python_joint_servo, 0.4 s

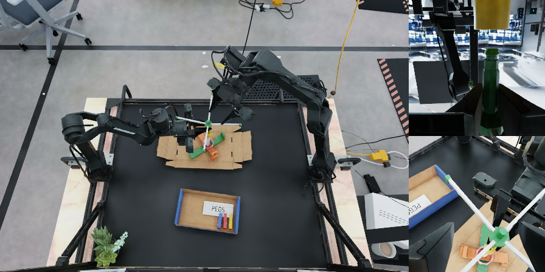R joints -31 118 132 -83 -45 -64, 120 -24 297, -48 58 -66, 75 66 3, 57. L joints 23 99 39 58 18 -179, 129 7 199, 7 -100 -4, 100 7 1, 12. Camera -294 19 1025, 42 0 -91, 1 -100 0
right.servo_j([-0.535, 2.068, 2.301, -1.453, -0.792, -1.125])
right.gripper.move(0.057)
left.servo_j([0.399, 1.720, 0.673, 1.007, 0.318, -3.118])
left.gripper.move(0.012)

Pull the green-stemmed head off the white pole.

right.servo_j([-0.536, 2.049, 2.309, -1.470, -0.790, -1.129])
right.gripper.move(0.058)
left.gripper.move(0.000)
